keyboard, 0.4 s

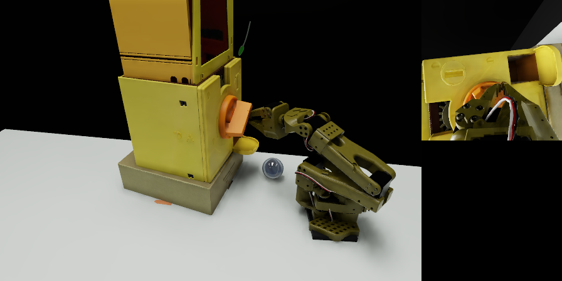R 70 272 581, -62 20 76, 10 98 -18, 0. Camera 446, -3 50 86, 100 5 0

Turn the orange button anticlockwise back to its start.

> a9 r25 s19 k3 q5 l3
